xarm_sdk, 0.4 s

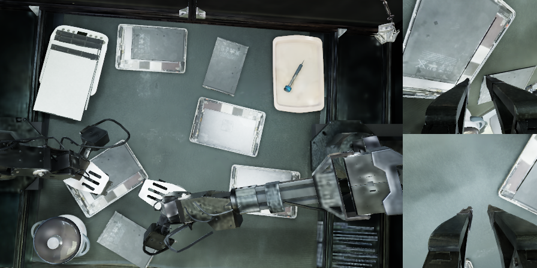R -93 47 67, 1 29 -96, 42 87 27, 17. L -76 202 76, -27 -28 -92, -35 -86 37, 19. Camera 6 -12 840, 7 -6 -100, 0 -100 6
right.set_servo_cartesian([-92.7, 46.6, 67.0, 164.2, -6.8, 156.1])
right.set_gripper_position(240)
left.set_servo_cartesian([-75.9, 202.2, 76.4, 158.2, 7.9, -25.3])
left.set_gripper_position(260)

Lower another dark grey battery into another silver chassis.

right.set_servo_cartesian([-157.7, 55.6, 68.5, 164.2, -8.5, 154.8])
right.set_gripper_position(314)
left.set_servo_cartesian([-119.2, 208.4, 69.6, 157.9, 9.0, -27.6])
left.set_gripper_position(240)
